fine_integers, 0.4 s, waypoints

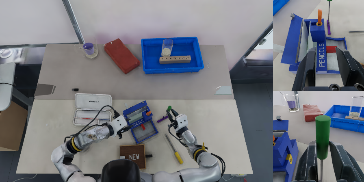R 330 -227 138, 91 39 -12, 39 -92 -1, 16. L 275 -33 166, 38 -78 -50, -91 -40 -7, 26. Camera 36 -45 1039, 42 -3 -91, -7 -100 0
32979,-22702,13823,-21263,-4260,-18806,1554,27542,-3272,16621,19470,-13325,11840,2591

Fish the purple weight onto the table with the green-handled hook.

32941,-23328,12628,-21435,-4405,-18846,0,26077,-11797,13817,18635,-17889,6706,2558
